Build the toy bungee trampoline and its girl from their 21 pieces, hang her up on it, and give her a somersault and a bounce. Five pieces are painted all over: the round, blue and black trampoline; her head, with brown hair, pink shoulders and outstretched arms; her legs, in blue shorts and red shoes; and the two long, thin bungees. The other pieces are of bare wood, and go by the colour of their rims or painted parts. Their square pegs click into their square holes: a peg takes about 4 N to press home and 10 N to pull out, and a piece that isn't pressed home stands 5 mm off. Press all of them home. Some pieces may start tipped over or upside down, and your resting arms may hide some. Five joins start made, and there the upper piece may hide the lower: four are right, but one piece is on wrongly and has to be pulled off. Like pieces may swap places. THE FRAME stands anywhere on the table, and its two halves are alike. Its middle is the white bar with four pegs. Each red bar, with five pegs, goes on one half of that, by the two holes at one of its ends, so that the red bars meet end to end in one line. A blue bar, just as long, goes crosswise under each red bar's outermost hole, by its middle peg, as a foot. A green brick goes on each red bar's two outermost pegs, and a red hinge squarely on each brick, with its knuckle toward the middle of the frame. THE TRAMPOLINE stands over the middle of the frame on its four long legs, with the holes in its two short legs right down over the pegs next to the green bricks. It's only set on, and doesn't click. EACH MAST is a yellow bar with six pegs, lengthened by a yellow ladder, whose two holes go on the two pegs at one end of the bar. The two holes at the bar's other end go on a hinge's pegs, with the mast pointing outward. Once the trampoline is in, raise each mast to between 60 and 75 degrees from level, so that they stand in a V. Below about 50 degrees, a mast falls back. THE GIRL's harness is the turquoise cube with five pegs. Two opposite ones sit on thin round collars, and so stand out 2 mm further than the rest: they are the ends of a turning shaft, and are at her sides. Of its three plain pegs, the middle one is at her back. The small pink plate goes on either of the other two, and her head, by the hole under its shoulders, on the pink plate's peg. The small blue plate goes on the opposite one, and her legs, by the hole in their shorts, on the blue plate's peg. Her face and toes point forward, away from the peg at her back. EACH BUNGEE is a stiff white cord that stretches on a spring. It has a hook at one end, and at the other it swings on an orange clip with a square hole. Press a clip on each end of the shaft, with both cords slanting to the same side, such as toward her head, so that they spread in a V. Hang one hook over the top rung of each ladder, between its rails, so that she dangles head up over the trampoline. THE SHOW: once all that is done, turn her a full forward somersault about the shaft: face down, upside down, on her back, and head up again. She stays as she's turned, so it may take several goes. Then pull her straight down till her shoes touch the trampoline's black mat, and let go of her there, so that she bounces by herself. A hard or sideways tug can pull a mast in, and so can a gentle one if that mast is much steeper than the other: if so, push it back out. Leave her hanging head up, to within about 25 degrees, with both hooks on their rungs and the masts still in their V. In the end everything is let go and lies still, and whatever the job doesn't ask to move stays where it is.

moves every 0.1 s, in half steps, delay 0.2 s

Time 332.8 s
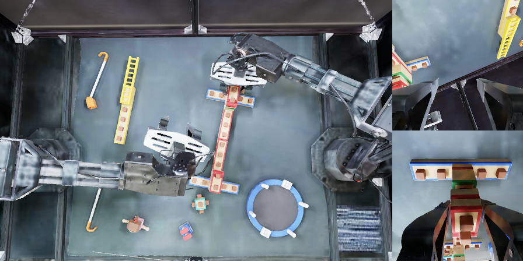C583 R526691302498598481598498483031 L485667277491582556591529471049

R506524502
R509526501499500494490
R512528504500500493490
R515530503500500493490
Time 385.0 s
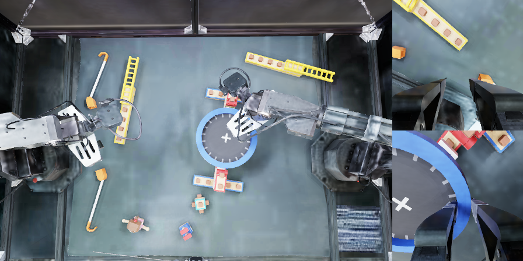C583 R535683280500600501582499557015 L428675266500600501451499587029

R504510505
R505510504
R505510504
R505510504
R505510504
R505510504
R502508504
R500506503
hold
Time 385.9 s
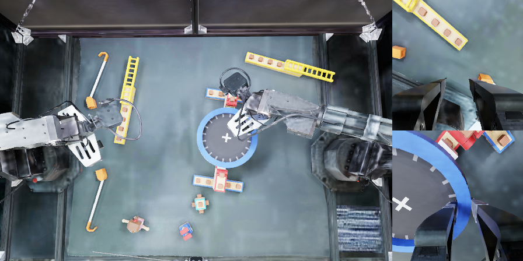C583 R535685280501600501582499557015 L428675266500600501451499587029

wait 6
R500506500
R500512500500498500490
R500516503
R500516503
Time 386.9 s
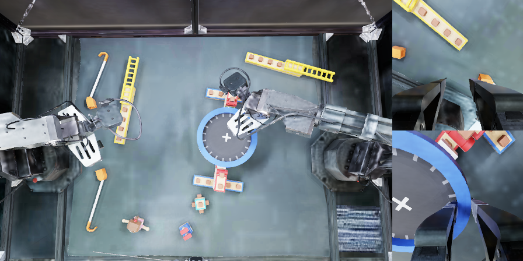C583 R535686280501600500582499557015 L428675266500600501451499587029

R499516504500498500490
R499514504
R499514502
R500516500
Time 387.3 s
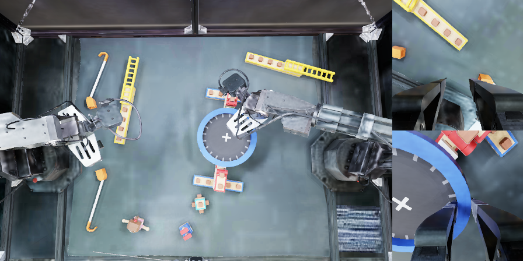C583 R535688281501600500581499559015 L428675266500600501451499587029

R500518500
R500516500
R500514500
R500514500
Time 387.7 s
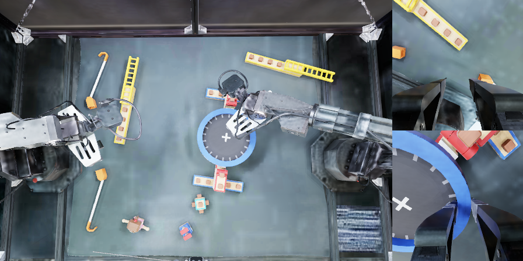C583 R535691281501600500581499559015 L428675266500600501451499587029

R500514500
R500512500
R500512500
R500512500
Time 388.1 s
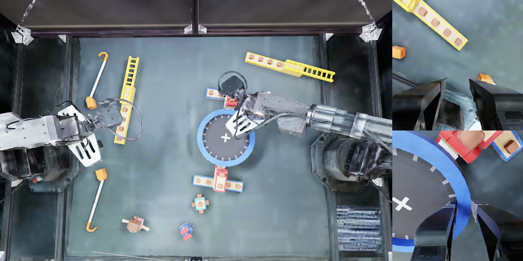C583 R535694281501600500581499559015 L428675266500600501451499587029

R502512501
R503514500
R504512501
R503508502501500498490
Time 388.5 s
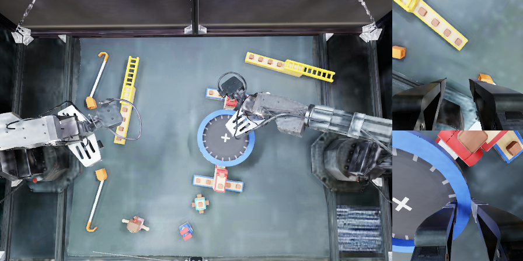C583 R535695281501600500581499559015 L428675266500600501451499587029

R503506502
R500500500500500500490
R500500500
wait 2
R500500500500500500515
R500500500500500500515
R500500500500500500512
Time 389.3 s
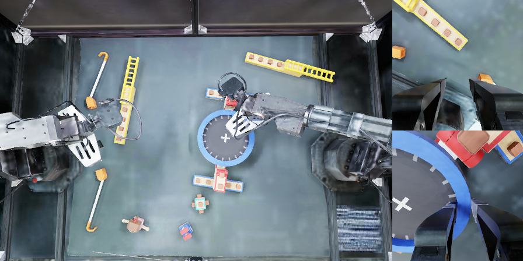C583 R535697281501600500581499559016 L428675266500600501451499587029

hold
hold
hold
hold
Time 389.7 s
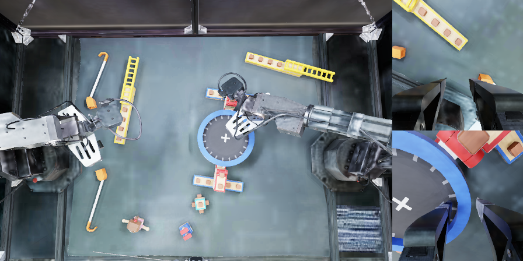C583 R535697281501600500581499559028 L428675266500600501451499587029

R500472500
R500444500
R498414526502490501500
R494398552502482504500
R496424574502478504508
R499452583502478504508
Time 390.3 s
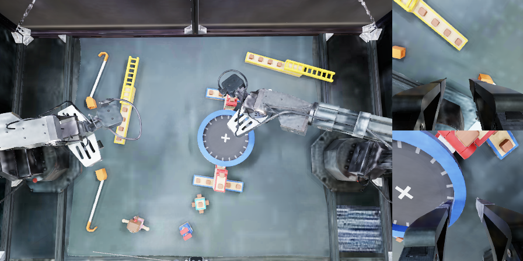C583 R536691281503600499579498561028 L428675266500600501451499587029

R499472583502476504500
R502488583500476503509
R503498584502476501509
R506504584502476501505
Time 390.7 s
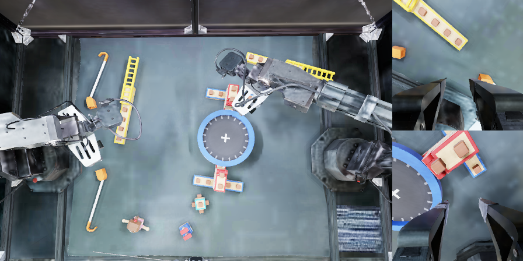C583 R537682297502600500567499574038 L428675266500600501451499587029

R510510581502476501510
R513514581500478503510
R514516582500478503505
R517520579500480503508
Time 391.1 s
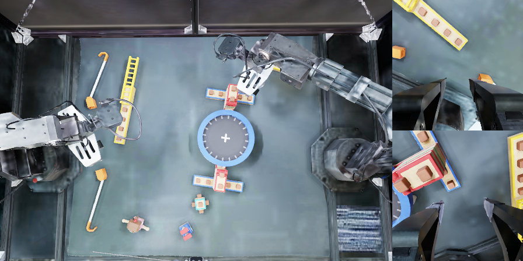C583 R539684311503600500554499584051 L428675266500600501451499587029

R518522575502480504508
R517522569503482502500
R511512550503488502500
R507514537502492504500
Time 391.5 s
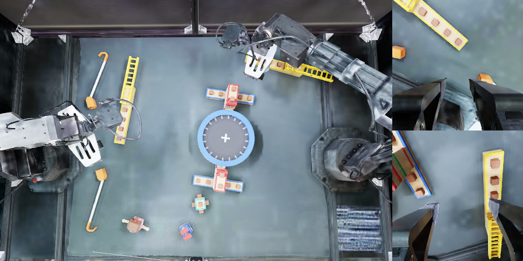C583 R544689323503600499541500591061 L428675266500600501451499587029

R505514531502492504500
R503516530502494504500
R503512527503494502500
R502508521
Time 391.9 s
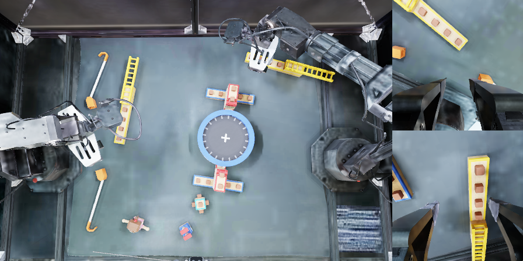C583 R546694329503600499535500594061 L428675266500600501451499587029

R500502520502496504500
R500502517
R500502517500498503500
R500500517502498501500
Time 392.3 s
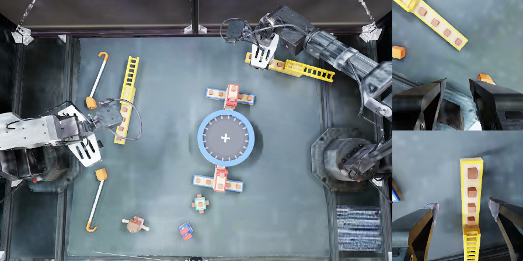C583 R548697332503600499532500595061 L428675266500600501451499587029

R498500516
R496496512
R496492509
R494490508
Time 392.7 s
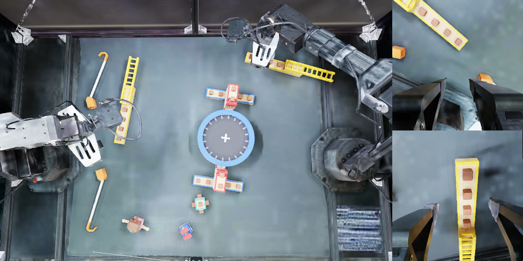C583 R549699334503600499531500595061 L428675266500600501451499587029

R494490508
R495490506
R494488508
R494488508
R495490506
R495490506
R495490506
R495490506
R495490506
R495490504
R496492502
R496494502
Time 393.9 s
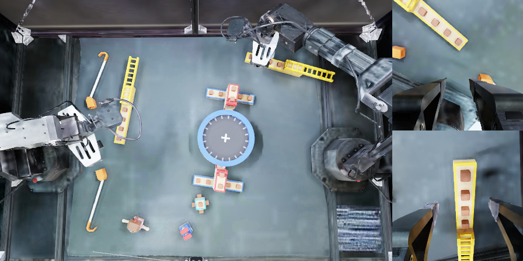C583 R549699335503600499531500595061 L428675266500600501451499587029

R496494502
R497494500
R497496500
R497496500
R497496500
hold
R498496499
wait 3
R493510503500498503500
R487524508
R487534508
R491538506
R493532503
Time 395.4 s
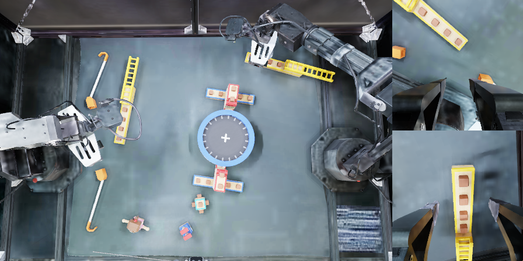C583 R547700336501600500530499595061 L428675266500600501451499587029

R494520501
R497520498
R498522496
R498524496
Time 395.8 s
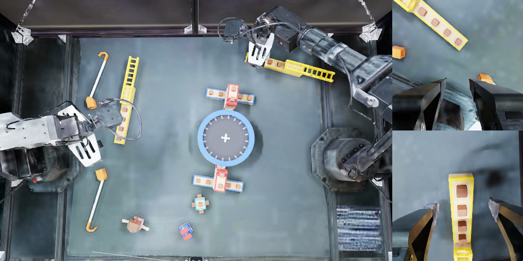C583 R546704337501600501530499595061 L428675266500600501451499587029

R500526493
R501526491
R503524490
R501518491
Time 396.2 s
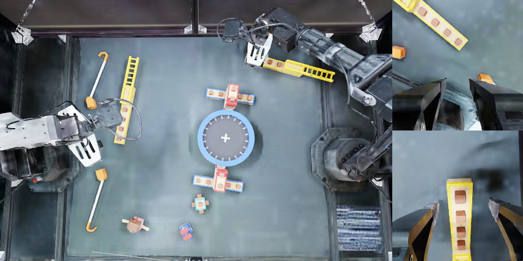C583 R546706338500600501530499595061 L428675266500600501451499587029

R501514491
R503512490
R503512490
R503512490
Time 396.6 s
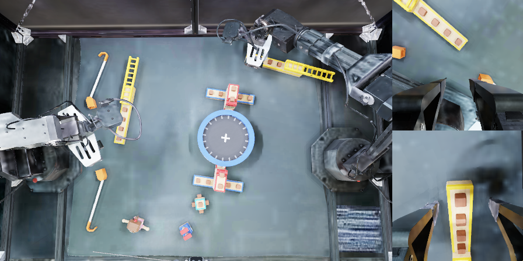C583 R546707338500600501530499595061 L428675266500600501451499587029

R501510491
R501510491
R503508492
R502508494
R502508494
R502506494
R502506494
R502506494
R502506494
R501504496
R501504496
R501504496
R501504496
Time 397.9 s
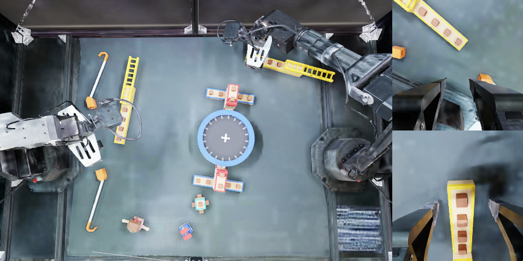C583 R546708337501600501530499595061 L428675266500600501451499587029

R501504496
R501504496
R500502497
R500502497
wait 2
R498500499500498500460
R498500499500498500460
R500500500500498500460
R500500500500500500470
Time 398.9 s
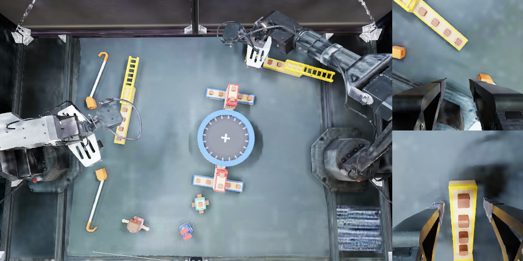C583 R546709337501600500530500596039 L428675266500600501451499587029

R500500500500500500470
R500500500500500500470
hold
hold
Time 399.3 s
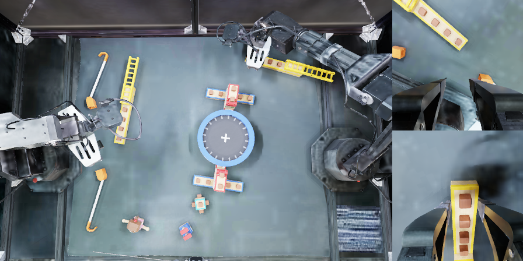C583 R546709337501600500529500596030 L428675266500600501451499587029

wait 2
R495458494500490500490
R489416487502482501490
R479402482503470502490
R470404483506462505490
R468422479505458504490
R469430478505456504490
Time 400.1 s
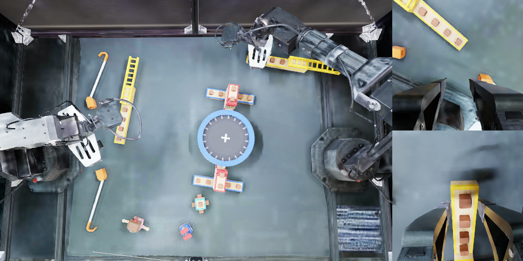C583 R545700333503600498516501599030 L428675266500600501451499587029

R470438476504456505490
R472440477504458505490
R472444477505458506490
R472446474505458506490
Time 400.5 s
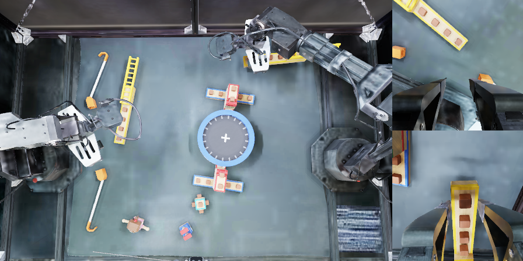C583 R541692328503600498488502599030 L428675266500600501451499587029

R472448474505458504490
R473450473505458504490
R473454473504458505490
R476456472504458505490
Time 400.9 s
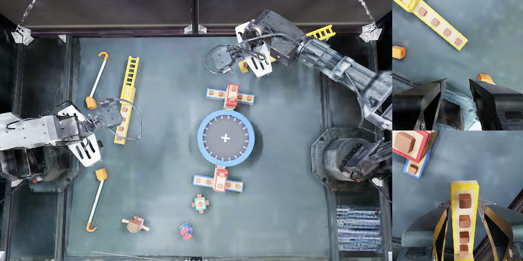C583 R537687323503600499465502594030 L428675266500600501451499587029

R476456472504458505490
R476458472504458505490
R476458472504458505490
R477462471504458505490
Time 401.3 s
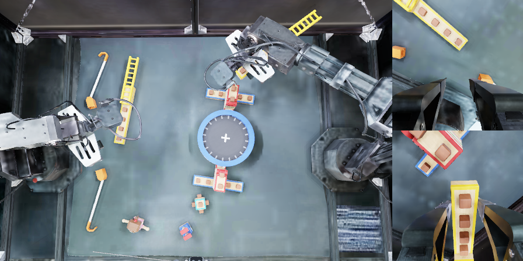C583 R533682316503600499438503578030 L428675266500600501451499587029

R478464469504458505490
R478464469504456505490
R480468470502456504490
R481470469502458504490
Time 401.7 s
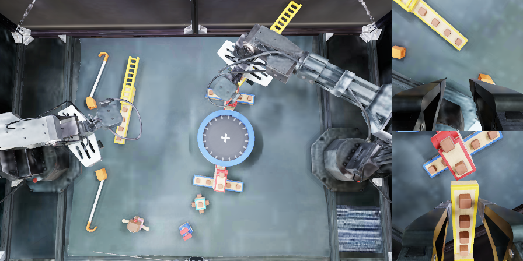C583 R530679311502600499421502562030 L428675266500600501451499587029

R481474469504458505490
R481476471504460505490
R487480481502474504490
R494492488503484502490
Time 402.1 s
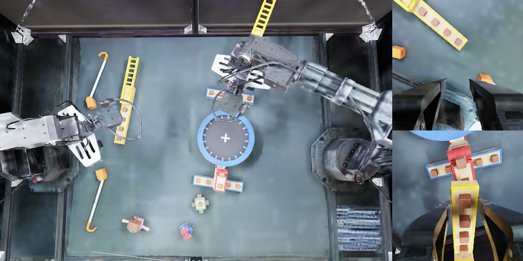C583 R527676304502600500406502534030 L428675266500600501451499587029

R495498494503488502490
R495502494502488501490
R496504492500490503490
R497508493502490501490
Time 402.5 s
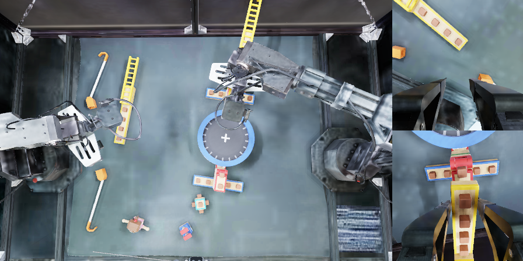C583 R526676302502600500403502524030 L428675266500600501451499587029

R497510493502490501490
R496506495502492501490
R500502497
hold
